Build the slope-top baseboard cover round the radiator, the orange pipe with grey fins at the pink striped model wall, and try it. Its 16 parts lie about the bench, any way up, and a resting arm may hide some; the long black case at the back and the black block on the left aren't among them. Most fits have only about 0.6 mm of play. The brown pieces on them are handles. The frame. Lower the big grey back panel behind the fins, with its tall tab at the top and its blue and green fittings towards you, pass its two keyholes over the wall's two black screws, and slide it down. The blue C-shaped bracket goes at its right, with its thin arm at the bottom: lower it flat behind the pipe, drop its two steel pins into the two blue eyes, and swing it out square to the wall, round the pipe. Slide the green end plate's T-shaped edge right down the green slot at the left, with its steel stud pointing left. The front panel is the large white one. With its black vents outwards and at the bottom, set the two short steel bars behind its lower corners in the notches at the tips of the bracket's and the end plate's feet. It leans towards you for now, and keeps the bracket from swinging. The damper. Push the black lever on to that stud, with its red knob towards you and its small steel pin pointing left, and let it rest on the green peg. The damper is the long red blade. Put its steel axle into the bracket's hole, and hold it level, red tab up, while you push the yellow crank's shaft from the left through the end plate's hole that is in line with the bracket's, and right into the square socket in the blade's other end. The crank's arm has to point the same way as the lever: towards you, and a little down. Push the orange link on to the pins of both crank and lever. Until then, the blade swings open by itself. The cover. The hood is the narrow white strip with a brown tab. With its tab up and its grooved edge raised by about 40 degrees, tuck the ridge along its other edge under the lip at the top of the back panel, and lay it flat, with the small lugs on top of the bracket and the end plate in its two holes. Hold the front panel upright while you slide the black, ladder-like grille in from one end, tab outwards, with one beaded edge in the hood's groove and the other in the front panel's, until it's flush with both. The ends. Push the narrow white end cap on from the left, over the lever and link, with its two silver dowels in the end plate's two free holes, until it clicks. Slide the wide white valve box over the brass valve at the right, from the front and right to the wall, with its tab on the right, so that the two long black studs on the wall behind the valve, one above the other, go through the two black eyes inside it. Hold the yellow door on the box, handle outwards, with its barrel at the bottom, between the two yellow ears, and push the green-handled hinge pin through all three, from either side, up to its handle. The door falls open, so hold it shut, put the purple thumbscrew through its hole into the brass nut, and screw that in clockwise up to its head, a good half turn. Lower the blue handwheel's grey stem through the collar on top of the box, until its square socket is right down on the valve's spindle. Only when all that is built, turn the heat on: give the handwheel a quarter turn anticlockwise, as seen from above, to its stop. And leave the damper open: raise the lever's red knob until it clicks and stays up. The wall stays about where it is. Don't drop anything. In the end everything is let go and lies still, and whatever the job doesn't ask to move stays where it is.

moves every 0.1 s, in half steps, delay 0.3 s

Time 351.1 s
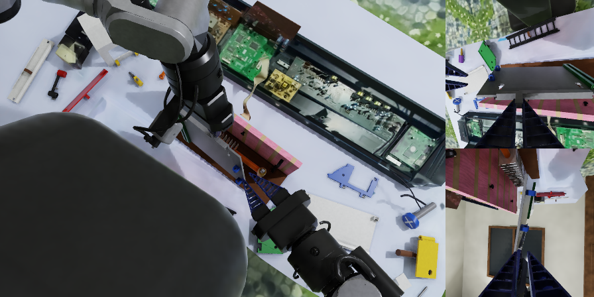C580 R512687271451548572424516437016e526644159 L497683291506596472428524565010e428602326

R492520517513480432500 L531532544514500503492e542476487
R492518517517478434500 L519524545508498502492
R488520515518476436500 L505508516
R490522514519474438500 L501502504
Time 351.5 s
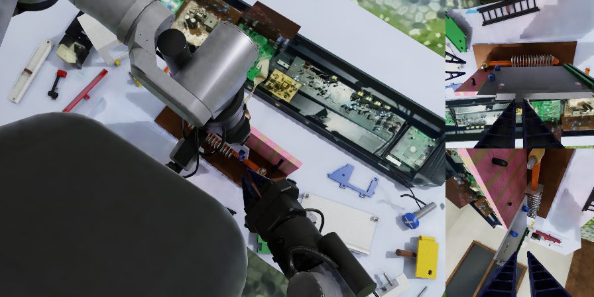C580 R512693274473565571452555432016e525644158 L501684297501600500422501562010e443595324

R490522514521472441500 L501502504e504480499
R493526512522468443500 L501500504e506476498
R489530509523466444500 L498500508
R494530509528464444500 L497500507
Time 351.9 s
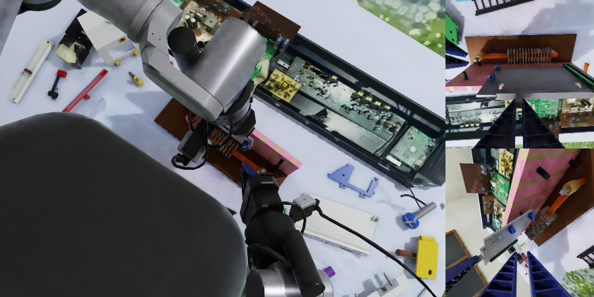C580 R512697278491562578498578437016e520645157 L502685298502600501422501562010e444594324

R494530509530462447500 L499500506
R497530509529460450500 L499500506
R495530510531458452500 L498500504
R495530510533456452500 L498500504e503484498
